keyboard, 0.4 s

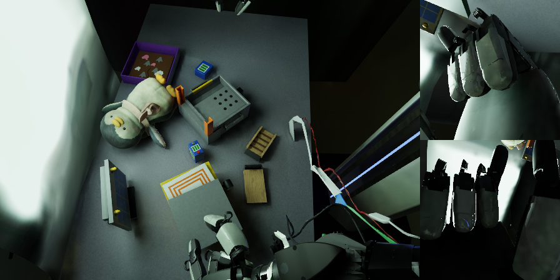R 56 510 680, -9 63 -77, 96 26 9, 35, tips 41 102 69, 45 43 74, 24 75 5, 38 73 -10, 51 70 -25. L -11 519 72, -74 10 67, -50 58 -64, 40, tips 34 -102 76, 36 -36 79, 22 -73 12, 37 -72 -1, 51 -71 -14. Camera 678, 0 89 46, 100 0 0

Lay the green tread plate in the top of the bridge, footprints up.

R> z6 L> d11 f13 s29 i12 q6 l7 x2
